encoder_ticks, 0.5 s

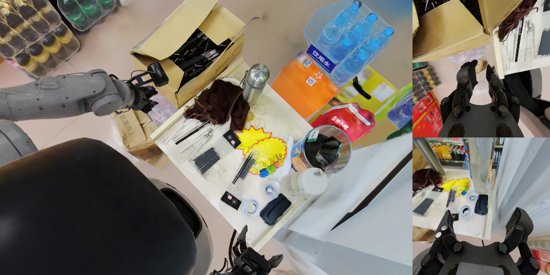R joints -137 -67 85 -113 -75 7 -21, 255 -242 132, 96 13 -26, 13 -99 -2, 121. L joints 108 -36 -82 -123 45 16 -53, 303 305 124, 41 -10 -91, -24 -97 -1, 17. Camera 217 -46 1083, 13 15 -98, 72 -70 -1
484,1287,3010,761,1199,2131,1811,121,3280,1640,1116,645,2555,2231,1444,17

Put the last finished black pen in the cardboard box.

484,1287,3010,761,1199,2131,1811,121,3219,1562,1265,619,2673,2315,1409,17
